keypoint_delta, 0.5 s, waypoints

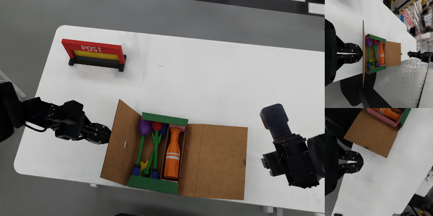R 309 783 154, 16 97 19, 95 -20 25, 0. L -162 812 227, 69 71 -11, -15 0 -99, 0. Camera 926, 0 93 37, 100 0 0

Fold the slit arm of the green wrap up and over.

R524513490462498512460502520 L568488487503499503502499503
